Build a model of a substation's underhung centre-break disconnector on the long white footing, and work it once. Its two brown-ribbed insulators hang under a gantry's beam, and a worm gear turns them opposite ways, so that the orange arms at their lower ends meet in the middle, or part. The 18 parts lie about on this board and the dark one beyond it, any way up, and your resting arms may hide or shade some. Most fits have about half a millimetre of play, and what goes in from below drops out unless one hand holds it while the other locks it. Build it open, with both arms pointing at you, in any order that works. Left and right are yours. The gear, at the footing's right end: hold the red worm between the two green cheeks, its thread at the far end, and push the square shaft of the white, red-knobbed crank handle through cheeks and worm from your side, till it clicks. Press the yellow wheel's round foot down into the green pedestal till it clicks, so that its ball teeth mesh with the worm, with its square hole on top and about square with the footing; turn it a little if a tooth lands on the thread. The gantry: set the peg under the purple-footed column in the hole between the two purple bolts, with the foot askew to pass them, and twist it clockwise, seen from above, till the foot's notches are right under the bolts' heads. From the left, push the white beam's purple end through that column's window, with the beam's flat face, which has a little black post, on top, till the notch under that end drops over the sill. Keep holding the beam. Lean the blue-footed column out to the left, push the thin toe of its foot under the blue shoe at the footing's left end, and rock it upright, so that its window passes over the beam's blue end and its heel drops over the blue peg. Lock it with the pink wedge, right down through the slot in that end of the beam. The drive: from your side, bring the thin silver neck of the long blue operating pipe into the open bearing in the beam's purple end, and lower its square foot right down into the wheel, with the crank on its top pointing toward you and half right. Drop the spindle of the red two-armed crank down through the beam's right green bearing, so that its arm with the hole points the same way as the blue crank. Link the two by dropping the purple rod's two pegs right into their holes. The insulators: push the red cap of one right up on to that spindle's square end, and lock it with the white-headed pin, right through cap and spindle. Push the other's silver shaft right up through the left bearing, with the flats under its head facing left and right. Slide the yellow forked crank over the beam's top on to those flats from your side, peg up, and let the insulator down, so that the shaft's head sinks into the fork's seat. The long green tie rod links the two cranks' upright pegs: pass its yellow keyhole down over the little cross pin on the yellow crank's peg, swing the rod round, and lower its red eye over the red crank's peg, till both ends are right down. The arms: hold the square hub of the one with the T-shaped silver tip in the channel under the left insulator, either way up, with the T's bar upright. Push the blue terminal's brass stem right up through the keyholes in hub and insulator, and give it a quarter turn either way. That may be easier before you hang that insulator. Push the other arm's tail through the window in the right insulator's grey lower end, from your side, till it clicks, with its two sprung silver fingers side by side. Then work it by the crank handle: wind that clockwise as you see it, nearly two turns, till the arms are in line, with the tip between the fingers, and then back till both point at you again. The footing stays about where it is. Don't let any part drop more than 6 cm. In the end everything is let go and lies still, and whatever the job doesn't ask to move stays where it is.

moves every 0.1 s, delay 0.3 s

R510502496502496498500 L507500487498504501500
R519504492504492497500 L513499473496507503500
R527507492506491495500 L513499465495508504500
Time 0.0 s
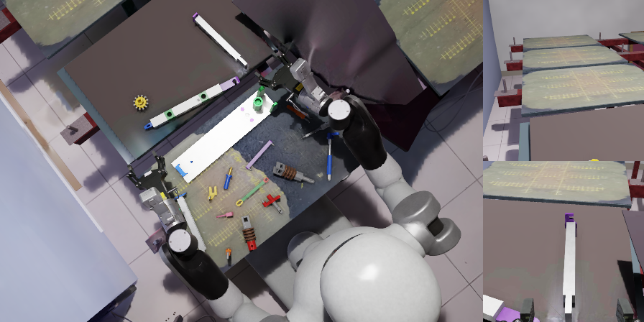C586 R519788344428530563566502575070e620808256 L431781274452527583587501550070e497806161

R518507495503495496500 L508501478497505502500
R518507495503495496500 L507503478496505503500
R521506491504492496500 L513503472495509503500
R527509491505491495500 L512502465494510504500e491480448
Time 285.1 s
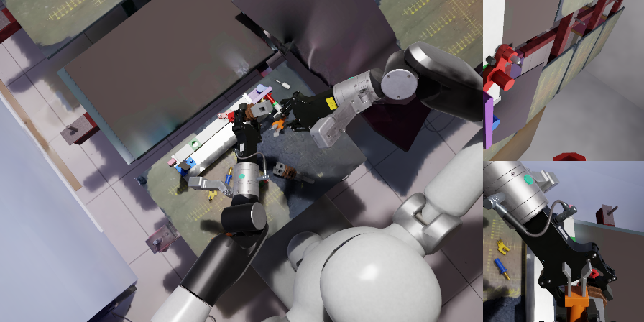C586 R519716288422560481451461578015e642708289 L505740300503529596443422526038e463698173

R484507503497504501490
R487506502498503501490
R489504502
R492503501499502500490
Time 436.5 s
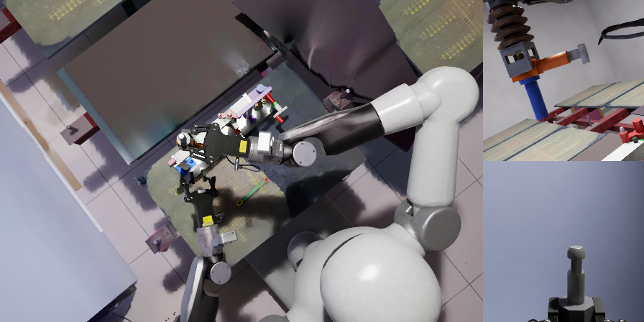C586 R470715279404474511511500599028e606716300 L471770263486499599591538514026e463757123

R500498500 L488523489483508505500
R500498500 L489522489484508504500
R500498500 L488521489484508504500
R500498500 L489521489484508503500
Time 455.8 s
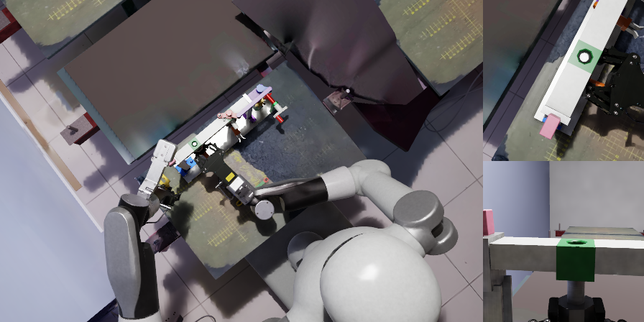C586 R470788285429481568569499572028e593805261 L451770253511596524593499463012e453716161

R500496500
hold
hold
hold
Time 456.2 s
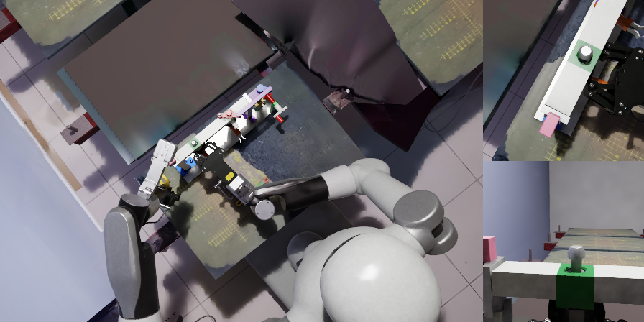C586 R469784285429481568569499572028e593804262 L451770253511596524593499463012e454714161

hold
L504481501501505499490
L509463501502509498490
L515470510502506501490
L522490517e510481512
L529503520e506489516
L527507519500499501490
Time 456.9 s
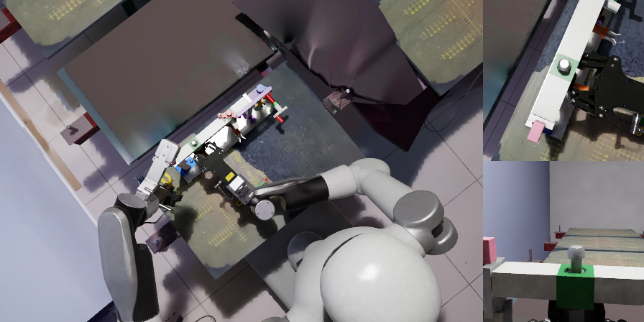C586 R469784285429481568569499572028e593804262 L455761255514596525590498456012e456708162

L526512520501497501490
L526514519
L518510512500500500490e504496512
L514508509500499500490e506492510
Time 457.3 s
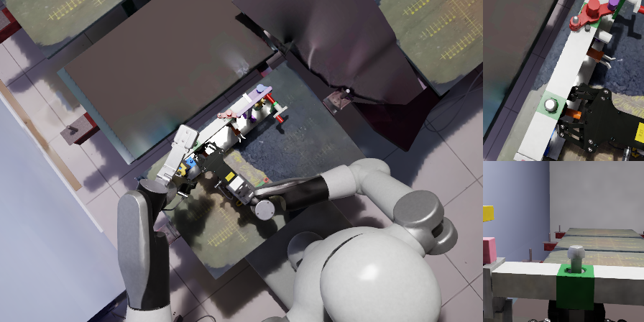C586 R469784285429481568569499572028e593804262 L465763263512596527591500459012e458704168

L509507509
L512508509500499501490
L511508507e505494509
L508506505
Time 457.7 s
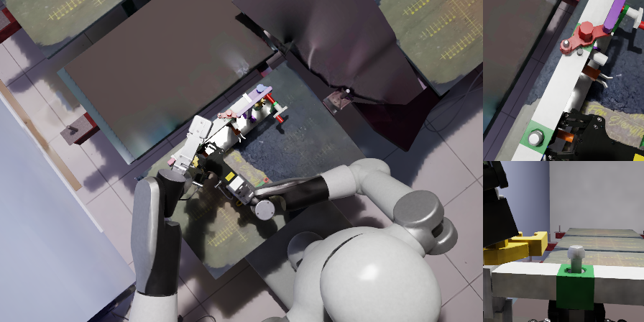C586 R469784285429481568569499572028e593804262 L471767268511596527592500460012e459704173

L505503505
L506503505500499501490
L506504504e507490505
L506504504e509487505
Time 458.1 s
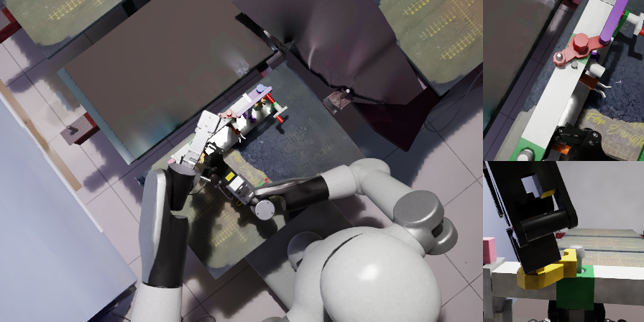C586 R469784285429481568569499572028e593804262 L475769271511596527592501461012e461703176

L502503503
L502501502
hold
hold
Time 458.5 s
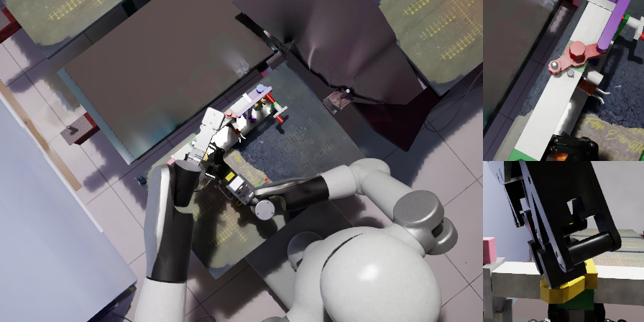C586 R469784285429481568569499572028e593804262 L477771273510596527592501462012e462701178

hold
L498500503
L495500506
L496501504
L497504502e510487504
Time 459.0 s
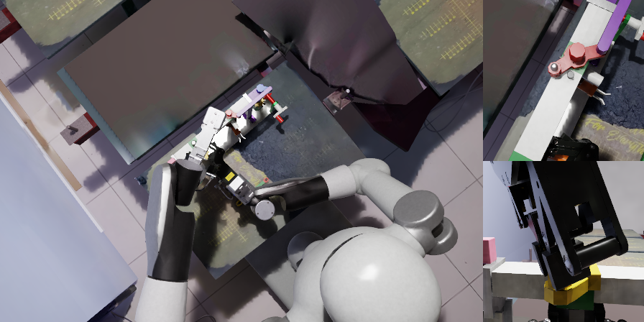C586 R469784285429481568569499572028e593804262 L477771273510596527592501462011e463700179

L498505502e513484504
L493501502
L494500503500499501492
L495500504500499501495
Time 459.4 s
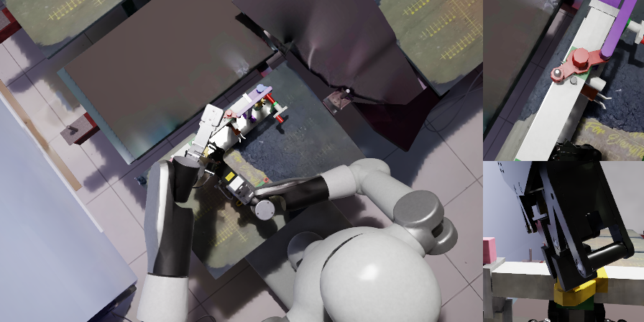C586 R469784285429481568569499572028e593804262 L476772275511596527592501462010e465698180

L496501504500500500495e509491505
L497502501499500500495e508492504
L497500499
hold
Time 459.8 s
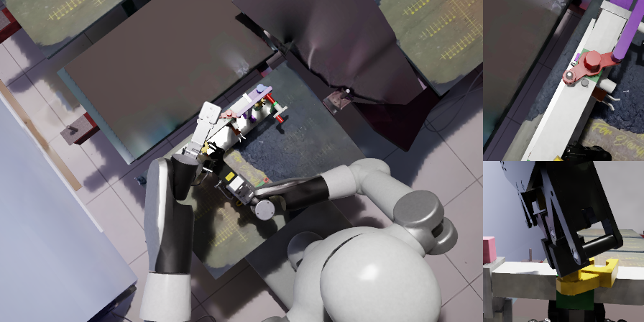C586 R469784285429481568569499572028e593804262 L475772276511595528593501462007e467696181

hold
hold
L501500498
L504500496
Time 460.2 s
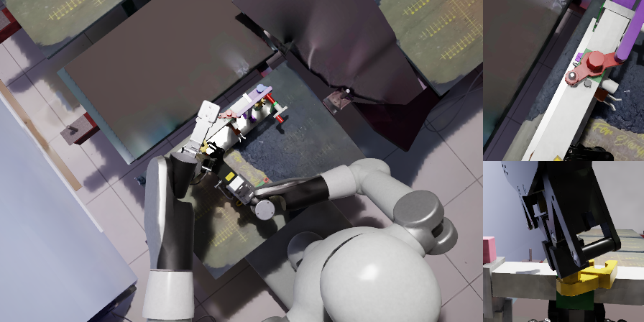C586 R469784285429481568569499572028e593804262 L474772276510596527593501462007e468694182

L504500496
L506500496
L507500495
L506500496e504494497
L503500498e505494499
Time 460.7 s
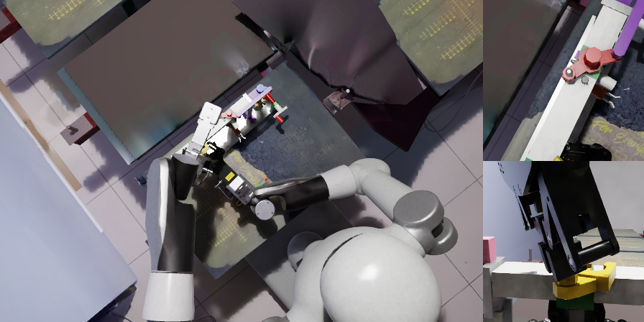C586 R469784285429481568569499572028e593804262 L475772275509596527593502463007e469694181

hold
hold
hold
hold
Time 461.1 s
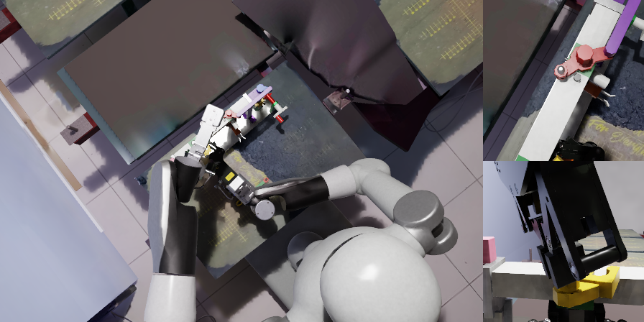C586 R469784285429481568569499572028e593804262 L476772274509596527593502463007e469692180

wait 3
L501498498500497500495
L502496496499494501495
L500496497499489503495
L500497499499486503495
L501499499498486503495e517485506
L499500499497486504495e523481508
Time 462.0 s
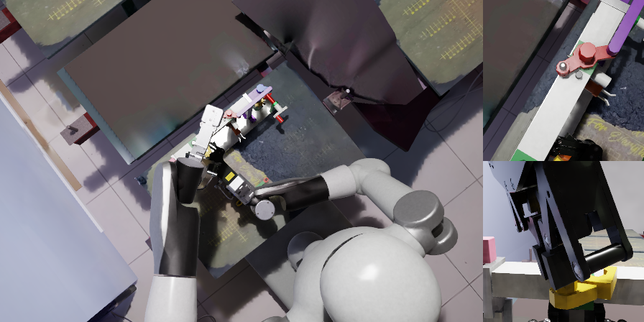C586 R469784285429481568569499572028e593804262 L476771273505596527596502472007e471691180

L496499498497486505495
L497499498498486504495
L497498500499492503495
L497499500499498502495
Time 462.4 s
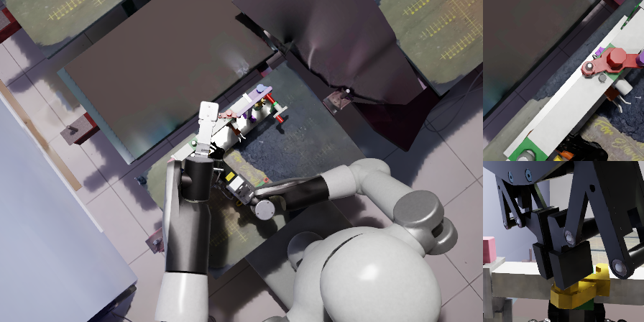C586 R469784285429481568569499572028e593804262 L477771272497597523600505493007e477686182

hold
hold
hold
hold
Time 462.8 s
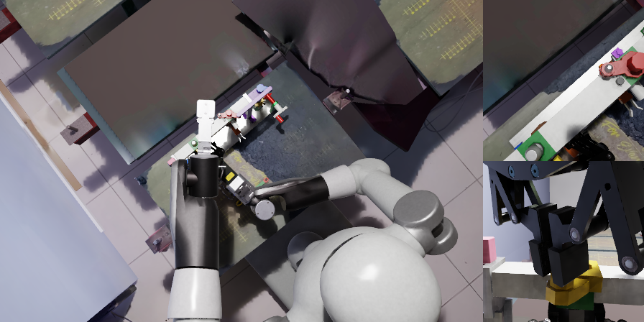C586 R469784285429481568569499572028e593804262 L477771272493597522600507500007e482683184

L497502503502499498495
L495503505503499496495
L494502504503499496495
L497502504e487509498
L499503503e489509500
L499503503
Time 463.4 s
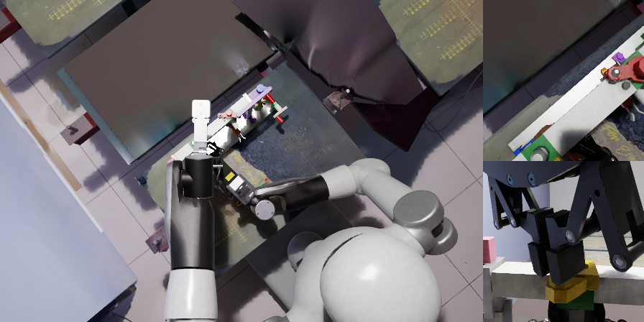C586 R469784285429481568569499572028e593804262 L475772273496597524600503502007e480684184

L497502503
L496502504
L496501504
L497501503
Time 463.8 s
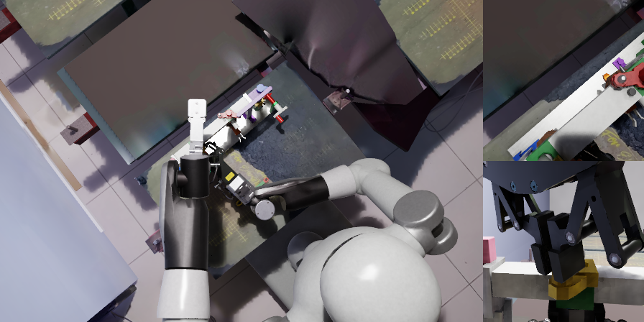C586 R469784285429481568569499572028e593804262 L474772275497597525600503502007e477687184

L499502501
hold
hold
hold
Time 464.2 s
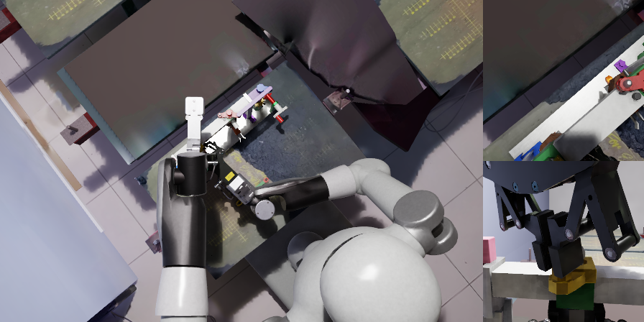C586 R470784285429481568569499572028e593804262 L473772276497597525600502502007e476687184

hold
L498502502
L497502503
L496502504
L495502505
L494502505
L493502506
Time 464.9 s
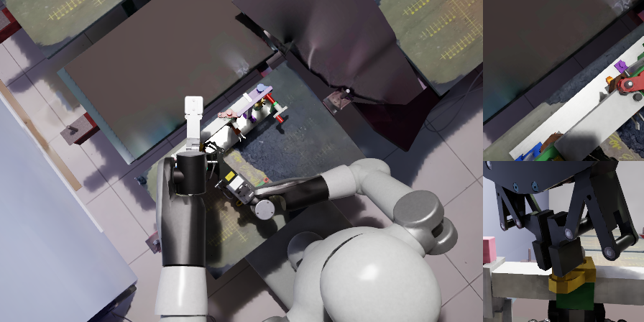C586 R470784285429481568569499572028e593804262 L473772276498597525600502501007e476688185

L493502505
L495503504
L496503502
L497502502
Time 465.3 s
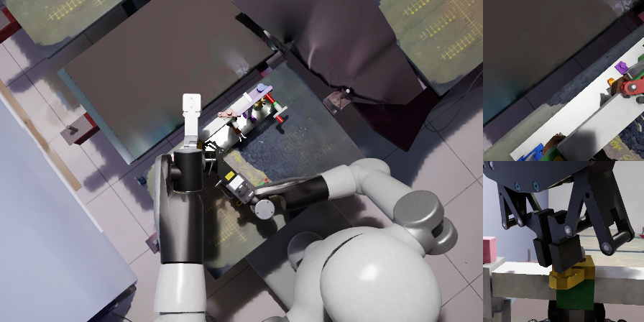C586 R470784286429481568569499572028e593804262 L472772278498597525600502501006e475689186

L497502501
L498502501
L498502501
L498502501
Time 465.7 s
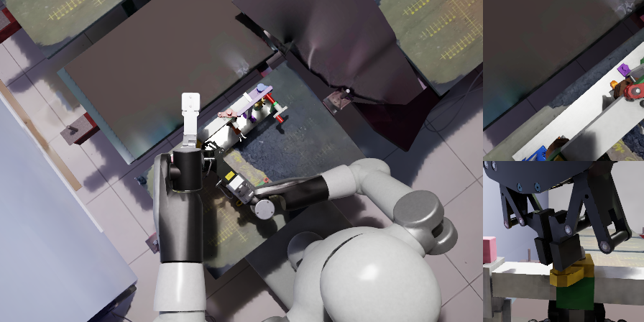C586 R470784285429481568569499572028e593804262 L471772278497597525600502501006e475689186

L498502501
L498502501
L498502501
L498502501
L498502501
L498502501
L498502502
L497502503
L497502503
L497502502
L497502502
L497502502
L497502502
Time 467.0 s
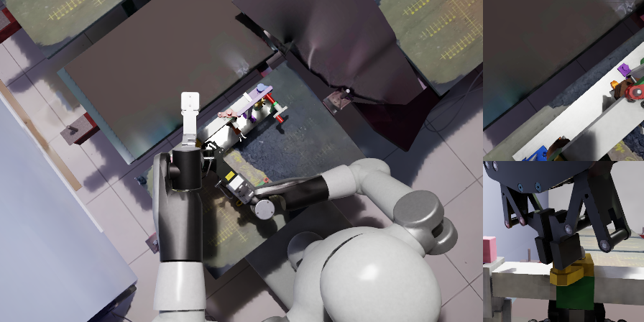C586 R470784286429481568569499572028e593804262 L471772278498597525600502501006e475689187

L497502502
L497502502
L497502502
L497502502
L497502502
L497502502
L497502502
L497502502
L498501501
L500500500
L500500501500500500516
L499500501500500500516
L500501501500500500513
L501501500
L502501500
L502501500
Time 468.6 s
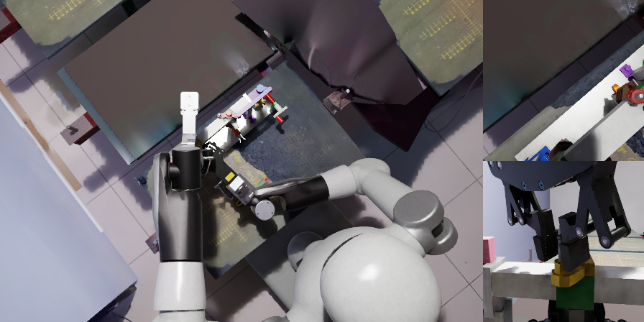C586 R469784285429481568569499572028e593804262 L470772278497597525600503502020e475689187

L502501500
L502501500
L502501500
hold
hold
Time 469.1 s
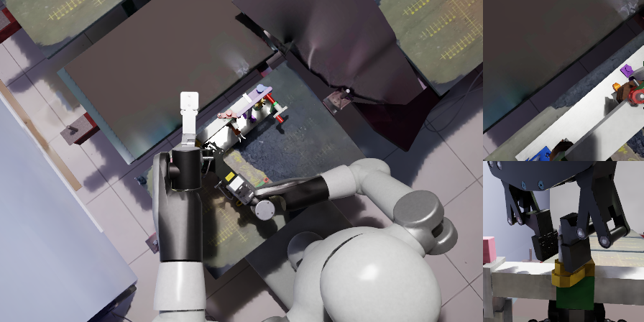C586 R469784285429481567569499572028e593804262 L471772278497597525600503502021e475689187

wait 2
R500502500
R500504500
R500506499
R501508498
R500507500
R498506502
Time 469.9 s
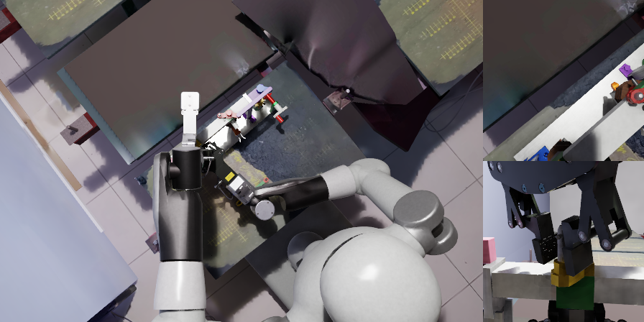C586 R469784285429480568569500572028e593804262 L471772278497597525600502502021e475689187

R499504501
R500503500
R500504500
R500504500
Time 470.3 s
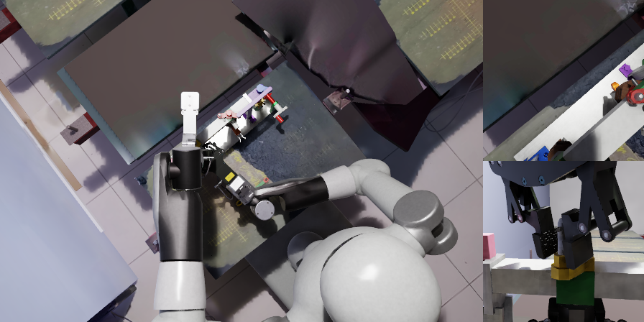C586 R469785285429480568569500572028e593804262 L471772278497597525600502502021e475689187

R500504500
R500504500
R500504500
R500503500
R500503500
R500503500
R500503500
R500503500
R500503500
R500502500
R500502500
R500502500
R500502500
R500502500
R500501500
R500500500
R500500500500500500514
R500500500500500500512
R500500500500500500510
R500497500
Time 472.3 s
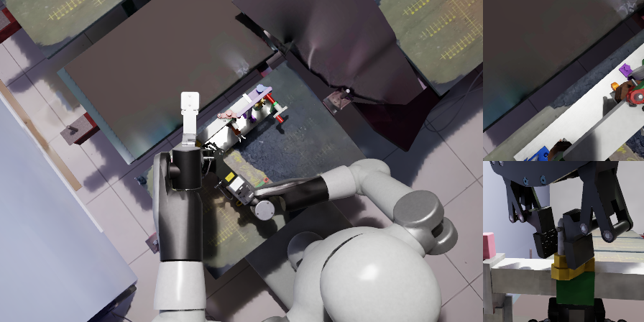C586 R469785285429480568569500572028e593804262 L471772278497597525600502502021e475689187

R500497500
R500497500
R500496500
R500496500
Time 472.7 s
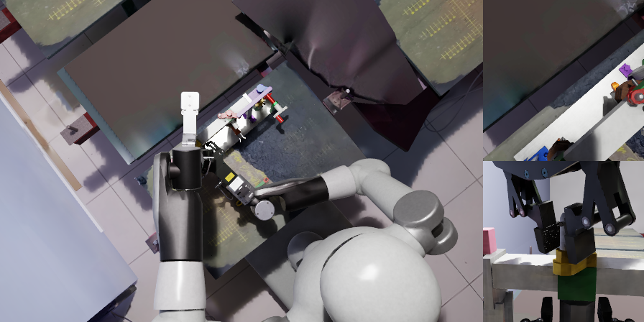C586 R469785285429481568569499572038e594805262 L471772278497597525600502502021e475689187

R500497501
R500497500
R500497500
R500497500
R500497500
R500497501
R500497500
R500498500
R500498500
R500498500
R500498500
R500498500
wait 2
R508496493
R516494485
R523497482
R527498483499501499500
R532500491499503499500e526511483
R535502496499504499500e530512479
R538507501497506498500
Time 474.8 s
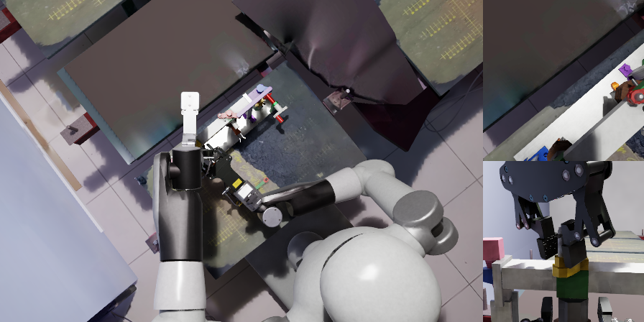C586 R478782279430480569570500571039e599806260 L471772278497597525600502502021e475689187

R536505507498506499500
R534504512499506499500
R534505514499506498500e530505480
R533504517499506498500e530505475
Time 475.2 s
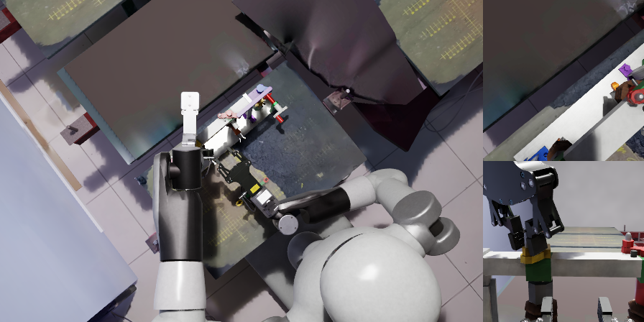C586 R492782279435482574575501566039e609809254 L471772278497597525600502502021e475689187

R533509520497507498500
R531505522499507499500
R529503524500506499500
R527503526499506499500e520499486
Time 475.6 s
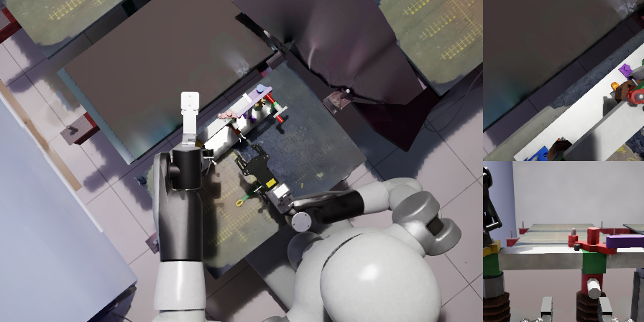C586 R505783286442483579581500559039e620810249 L471772278497597525600502502021e475689187

R526502527500506499500e518500481
R524505528499507500500
R522503530500507500500
R520501531500506499500
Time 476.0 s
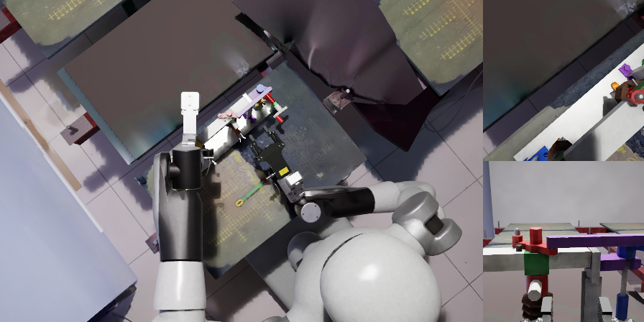C586 R516783296449484584585500552039e627809248 L471772278497597525600502502021e475689187

R518500532500505499500e507498498
R516499533501505500500e504499497
R516501533500506500500
R513501534500505500500
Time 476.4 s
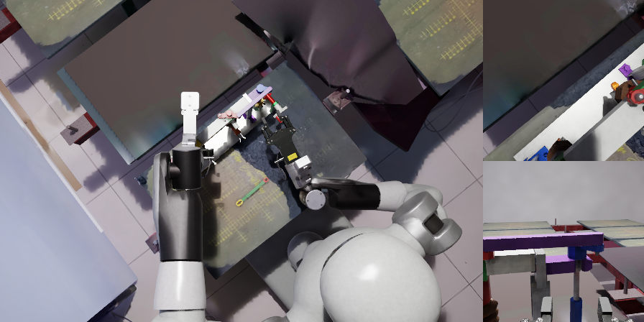C586 R524783309456483588589499545039e631808247 L471772278497597525600502502021e475689187

R511499535501505500500
R510498536502505500500
R507497536501504500500
R505497537501504500500
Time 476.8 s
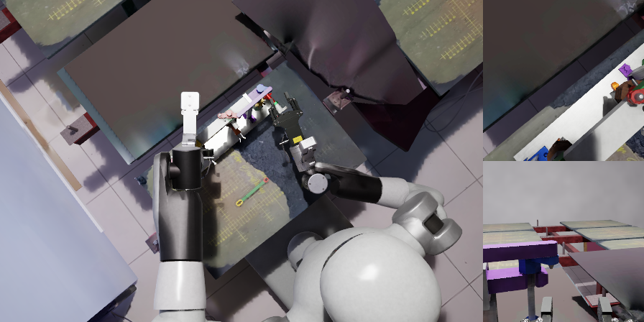C586 R530783322463483591593500538039e631808248 L471772278497597525600502502021e475689187

R503497534502504501500
R502498522501503500500
R500499518501502500500
R498499518
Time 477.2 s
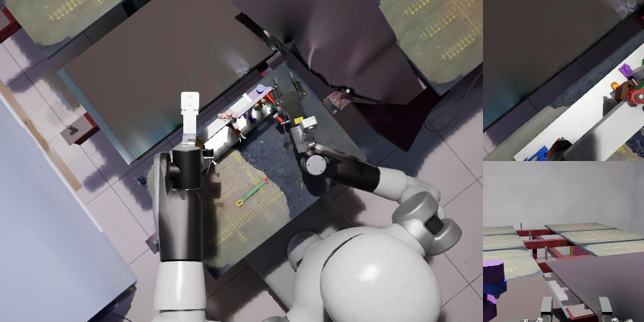C586 R532783337468481593595500532039e629807253 L471772278497597525600502502021e475689187

R498499518500502500500
R499498514e490501502
R499499511
R499500509
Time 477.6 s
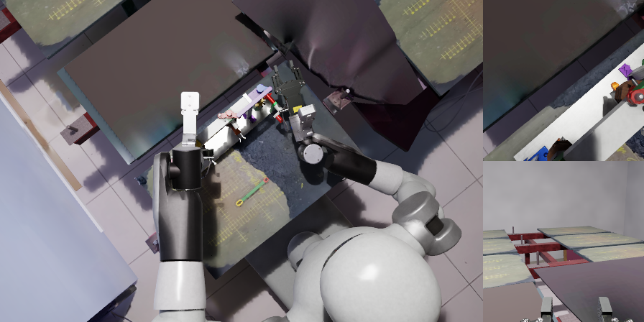C586 R532783344470481594595500530039e626807255 L471772278497597525600502502021e475689187

R499500509500501500500
R499500508
R499500508501501501500
R499499507
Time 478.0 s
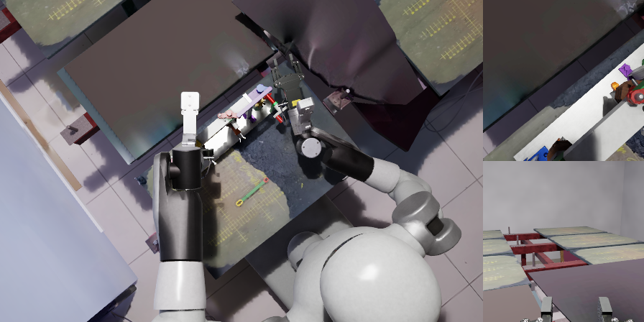C586 R531783347471481594596499529039e624807256 L471772278497597525600502502021e475689187

R499499504
R499499502
hold
hold
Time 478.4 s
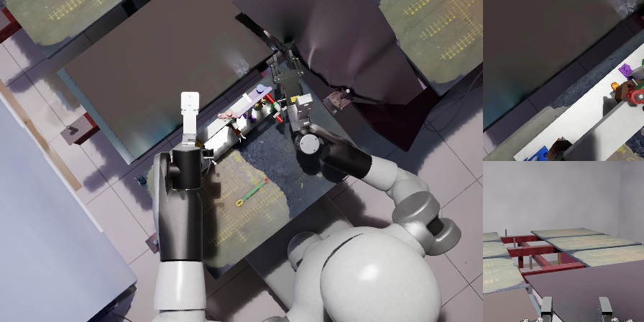C586 R531783350473480594596500528039e622807257 L471772278497597525600502502021e475689187

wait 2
L500490497
L500479494
L504484486503506499500
L507496478505512498500
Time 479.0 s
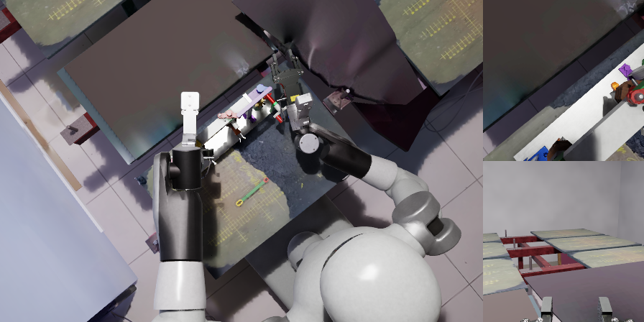C586 R531783350472480594596500528039e622807258 L471771278498597524600502501021e474689185

L511512473505514496500
L511519474506514496500
L509518480503510497500e488509476
L508519481503509497500e492508479
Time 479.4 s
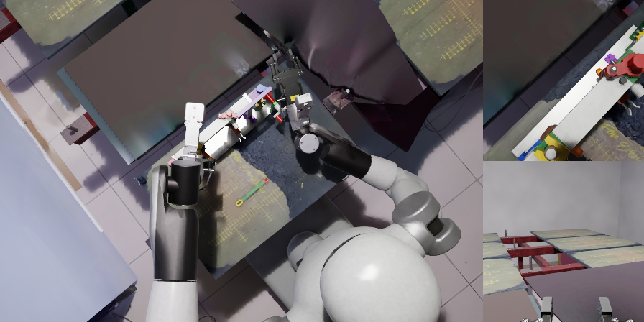C586 R531783350472480594596500528039e622807258 L473769270503596530599501487021e469691176

L506523479504511499500
L507523478503510498500
L508525479503510497500
L508528479503511497500
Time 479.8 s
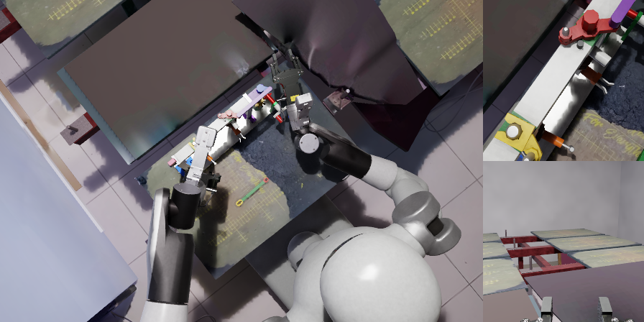C586 R531783350472480594596500528039e622807258 L477777262511593534596499471021e463697165

L507529478503510497500e485530478
L507529479503510498500e485534478
L509530480503509497500
L510531481503509497500
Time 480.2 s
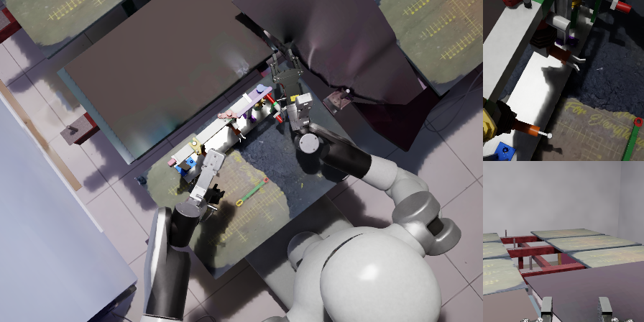C586 R531783350472480594596500528039e622807258 L480788254519591536590499456021e458704156

L508532480502509497500e493529483
L508533480502509497500e493532483
L508531482503509496500
L508532482502509497500
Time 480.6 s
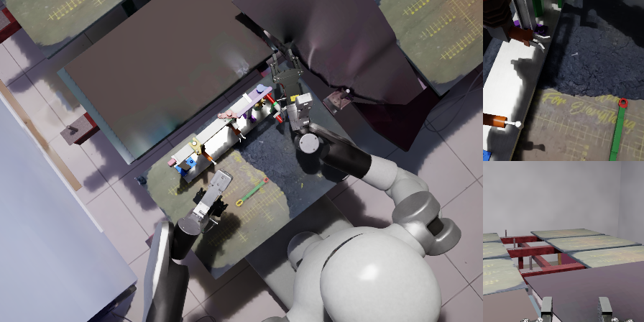C586 R531783350472480594596500528039e622807258 L483800246526589537582500443021e455715149

L506534482502508498500
L507531483502507498500e498525489
L505520488500504498500e499523490
L505516492500503498500
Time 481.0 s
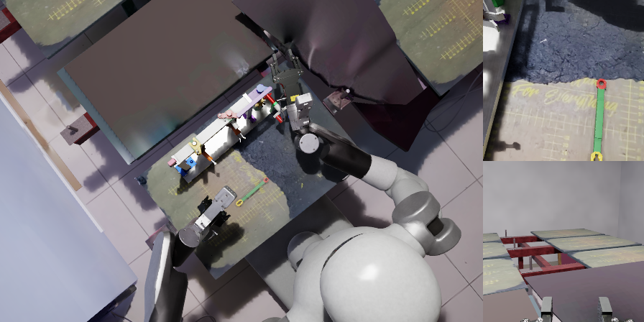C586 R531783350472480594596500528039e622807258 L486812240534586538573501432021e453724144

L502517493501503499500
L501517492501503499500
L501514493
L501511495500502500500e500511497
